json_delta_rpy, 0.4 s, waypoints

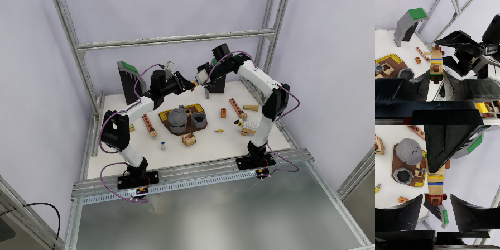R 323 -76 337, 39 67 -63, 56 37 74, 74. L 286 -9 338, 55 -83 -3, -61 -42 67, 31. Camera -687 178 999, 72 -13 -69, -18 -98 0

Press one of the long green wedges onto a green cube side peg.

{"right": {"position": {"x": 8.8, "y": -54.6, "z": 23.7}, "rotation": {"roll": -1.0, "pitch": 1.3, "yaw": -7.9}, "grip": 0.71}, "left": {"grip": 0.00}}
